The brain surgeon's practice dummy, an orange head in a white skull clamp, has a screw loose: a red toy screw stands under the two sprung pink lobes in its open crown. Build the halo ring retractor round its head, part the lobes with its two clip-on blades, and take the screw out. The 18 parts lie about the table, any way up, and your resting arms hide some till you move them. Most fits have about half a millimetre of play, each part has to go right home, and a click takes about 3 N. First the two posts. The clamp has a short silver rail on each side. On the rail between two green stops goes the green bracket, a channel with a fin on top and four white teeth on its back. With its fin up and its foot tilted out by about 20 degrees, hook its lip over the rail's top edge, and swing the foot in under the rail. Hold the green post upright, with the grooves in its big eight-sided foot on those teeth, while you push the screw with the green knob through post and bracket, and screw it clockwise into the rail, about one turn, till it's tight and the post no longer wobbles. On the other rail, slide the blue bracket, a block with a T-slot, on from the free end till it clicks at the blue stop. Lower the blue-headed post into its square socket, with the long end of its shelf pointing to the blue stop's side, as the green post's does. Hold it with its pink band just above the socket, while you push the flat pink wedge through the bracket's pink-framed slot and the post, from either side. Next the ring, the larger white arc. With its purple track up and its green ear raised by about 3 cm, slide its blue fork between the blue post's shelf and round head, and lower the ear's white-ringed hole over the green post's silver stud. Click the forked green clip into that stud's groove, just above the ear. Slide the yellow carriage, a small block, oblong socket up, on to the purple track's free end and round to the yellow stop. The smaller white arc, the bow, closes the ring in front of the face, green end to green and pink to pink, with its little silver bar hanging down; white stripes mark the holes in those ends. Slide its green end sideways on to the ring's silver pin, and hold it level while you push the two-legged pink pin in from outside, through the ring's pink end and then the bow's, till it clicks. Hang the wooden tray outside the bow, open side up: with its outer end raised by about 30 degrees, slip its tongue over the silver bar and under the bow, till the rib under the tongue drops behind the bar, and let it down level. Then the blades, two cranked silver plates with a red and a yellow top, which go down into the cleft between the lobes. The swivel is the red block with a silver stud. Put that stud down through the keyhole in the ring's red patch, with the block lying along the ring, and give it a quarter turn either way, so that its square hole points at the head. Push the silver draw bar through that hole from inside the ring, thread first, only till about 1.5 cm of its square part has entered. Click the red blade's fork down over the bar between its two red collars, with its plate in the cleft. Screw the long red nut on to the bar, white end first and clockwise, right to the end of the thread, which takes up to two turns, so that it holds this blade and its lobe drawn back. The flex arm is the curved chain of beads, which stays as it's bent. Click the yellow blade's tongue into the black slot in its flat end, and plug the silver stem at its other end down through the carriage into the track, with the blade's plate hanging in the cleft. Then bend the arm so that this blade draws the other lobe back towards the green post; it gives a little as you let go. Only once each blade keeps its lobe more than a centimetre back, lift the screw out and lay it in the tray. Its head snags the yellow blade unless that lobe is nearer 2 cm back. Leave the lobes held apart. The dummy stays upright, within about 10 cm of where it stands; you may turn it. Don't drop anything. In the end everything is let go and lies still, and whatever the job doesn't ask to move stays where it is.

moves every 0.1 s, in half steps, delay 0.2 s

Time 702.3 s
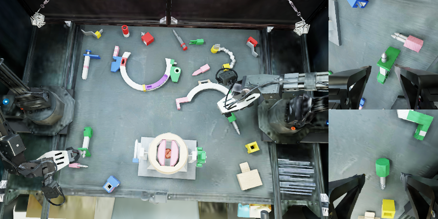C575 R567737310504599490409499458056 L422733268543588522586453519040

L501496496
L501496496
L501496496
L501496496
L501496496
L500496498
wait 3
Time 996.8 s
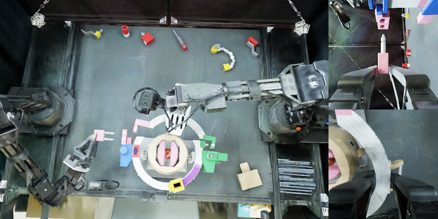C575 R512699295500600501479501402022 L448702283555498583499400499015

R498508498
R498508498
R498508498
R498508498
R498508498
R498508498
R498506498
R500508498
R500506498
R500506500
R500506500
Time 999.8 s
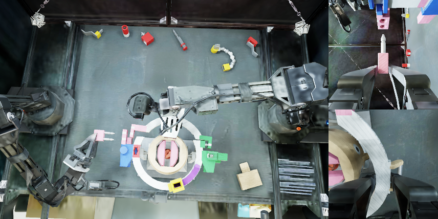C575 R509701293501600500487500401022 L448702283555498583499400499016

R489496494
R489496494500494500490
R489496494
R487496494
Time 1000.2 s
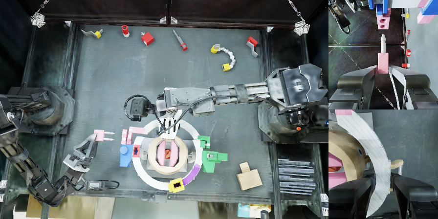C575 R507701293502600500490500401022 L448702283555498583499400499016

R487496496
R487496496500496502490
R487494496
R488494500
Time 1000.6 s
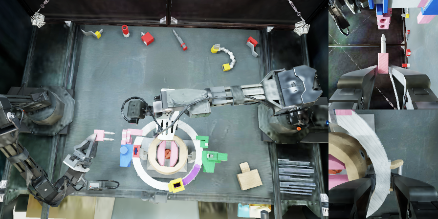C575 R505702292503600500493500400022 L448702283555498583499400499016

R500500500500500500490
R500500500
hold
hold
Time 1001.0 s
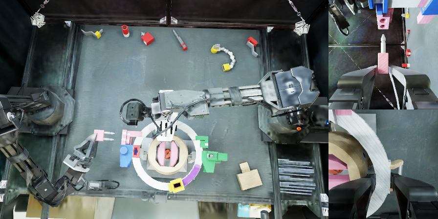C575 R505702291504600500495500400022 L448702283555498583499400499016

R500498502 L506500499500498500490
R500496500499500504490 L513500498498496500490
R500494500 L518500499496496499490
R500492500499500506490 L518500499
R500492502499502506490 L514502498500498500490
R500490500 L511502498
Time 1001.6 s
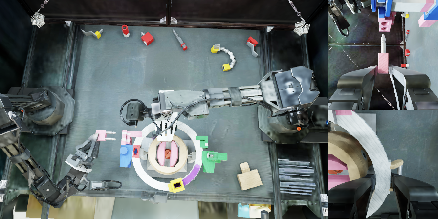C575 R505702291503600500495500400022 L450702283554500584497400502016

R500490500 L511504496
R500490500 L513504496
R500490500 L513506498
R502490500 L509506497
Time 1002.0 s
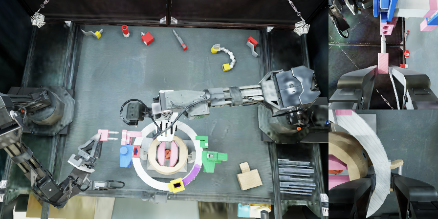C575 R505702291503600500495500400022 L451701283553500585497400502016

R500490502 L505506497
R500492502 L503506496
R502492500 L502506498
R502492500 L502506498
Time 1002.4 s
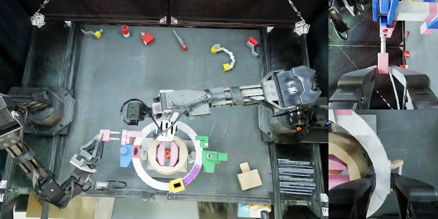C575 R505702291502600500495500400022 L453701283553500585497400502016

R500492500
R500492500
R500492500
R500492500
R500492500
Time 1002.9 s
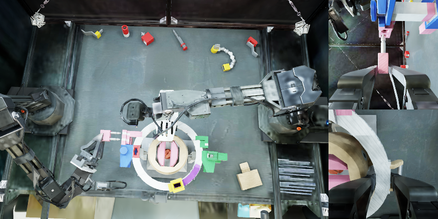C575 R505702291502600500495500400022 L453702283553500585497400502016

R500492500
R500492500
R500494500
R500496500
hold
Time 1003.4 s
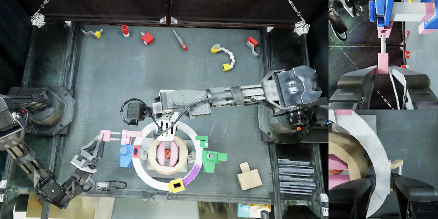C575 R505701291501600500495500400022 L453702283553500585498400501016

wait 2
R502498500 L500500500
R502496502502502502490 L502498498
L504500499
L504500499500502498490
hold
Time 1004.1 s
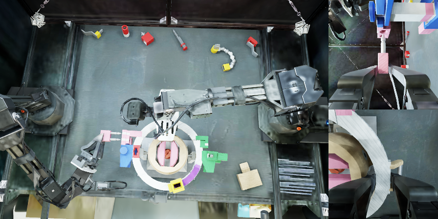C575 R505701291500600500495500400022 L453702283553500585498400501016

hold
hold
hold
hold
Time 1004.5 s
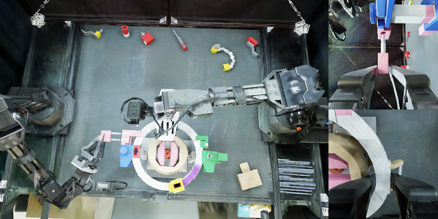C575 R505701292500600500494500400022 L453702282554499584497400501016

L504500501
L508500501
L514502500
L516500499
L513500498
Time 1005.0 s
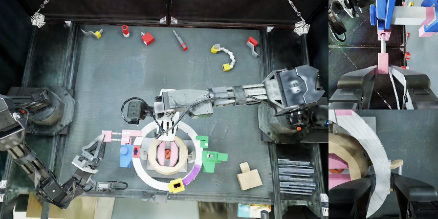C575 R505701292500600500494500400022 L454702283554499584497400501016

L513498496
L515498496
L513498496
L515500496
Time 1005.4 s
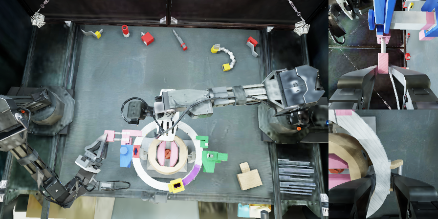C575 R505701292500600501494501400022 L456702283554499584497400500016

L519498495
L517498497
L517498497
L519498495
